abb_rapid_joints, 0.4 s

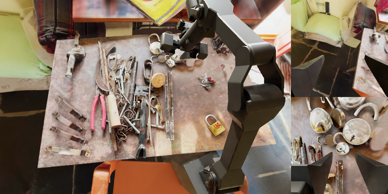R joints -16 129 113 -65 -12 14, 466 -405 62, 20 17 -97, -45 -86 -24, 47. L joints 0 71 75 -43 0 0, 360 314 276, 77 1 -64, 1 -100 0, 86. Camera 188 -131 564, 30 -15 -94, -41 -91 1
T_ROB_R: MoveAbsJ [-15.9,129.4,112.8,-64.7,-12.2,13.7], vmax, fine, tool0;
T_ROB_R: g_MoveTo 46.7;
T_ROB_L: MoveAbsJ [0.4,71.0,74.8,-43.4,0.0,-0.1], vmax, fine, tool0;
T_ROB_L: g_MoveTo 86.0;

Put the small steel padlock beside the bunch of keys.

T_ROB_R: MoveAbsJ [-15.4,130.2,109.0,-59.9,-12.3,14.1], vmax, fine, tool0;
T_ROB_R: g_MoveTo 46.6;
